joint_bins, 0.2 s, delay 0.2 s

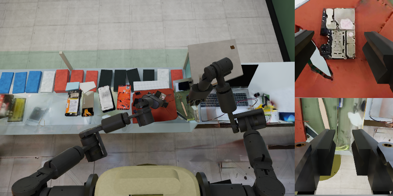R joints -35 81 67 -81 31 129 22, 465 -258 114, 0 0 -100, 9 -100 0, 19. L joints -128 -115 159 -64 -7 75 -41, 524 -77 31, 42 -29 -86, -54 -84 2, 54. Camera 27 -2 1254, 38 0 -92, -1 -100 0

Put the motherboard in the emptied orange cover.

128 128 128 128 128 128 128 67 129 128 128 128 129 127 130 116
